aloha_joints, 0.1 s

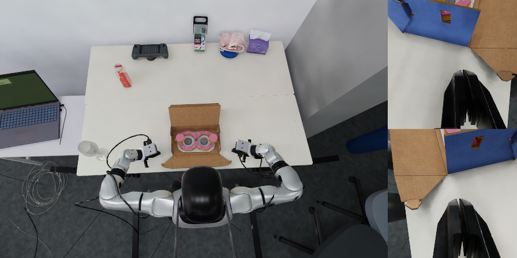R joints -27 -92 48 -6 50 -6 49, 223 -180 58, 17 69 -71, 97 -25 -2, 0. L joints -29 92 -51 -2 -49 -11 -51, 224 191 57, 16 -69 -71, -97 -24 2, 0. Camera 34 27 1016, 31 -1 -95, -4 -100 0
[-0.514, 1.609, -0.890, -0.027, -0.854, -0.185, -0.884, 0.00, -0.476, -1.608, 0.840, -0.110, 0.868, -0.107, 0.847, 0.00]

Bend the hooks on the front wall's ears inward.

[-0.427, 1.696, -0.910, -0.070, -0.870, -0.289, -0.816, 0.00, -0.382, -1.698, 0.854, -0.150, 0.884, -0.221, 0.780, 0.00]
